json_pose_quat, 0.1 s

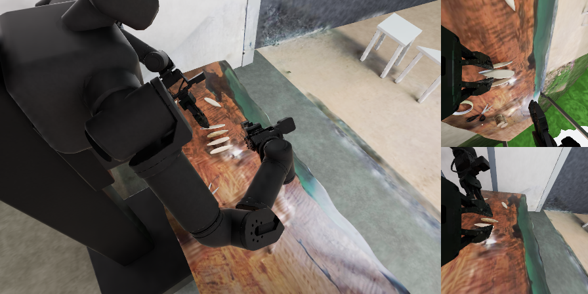R 404 -55 156, 25 67 -70, -1 -72 -69, 27. L 315 107 80, 27 -65 -71, -45 -73 51, 25. Camera -21 -528 960, 30 47 -83, 84 -54 0
{"right": {"position": [0.404, -0.055, 0.156], "rotation": [0.370, -0.921, 0.050, -0.116], "gripper": 0.027}, "left": {"position": [0.315, 0.107, 0.080], "rotation": [0.321, 0.907, -0.173, 0.209], "gripper": 0.025}}

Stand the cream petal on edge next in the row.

{"right": {"position": [0.414, -0.030, 0.155], "rotation": [0.368, -0.923, 0.042, -0.101], "gripper": 0.026}, "left": {"position": [0.344, 0.088, 0.087], "rotation": [0.345, 0.910, -0.092, 0.210], "gripper": 0.018}}
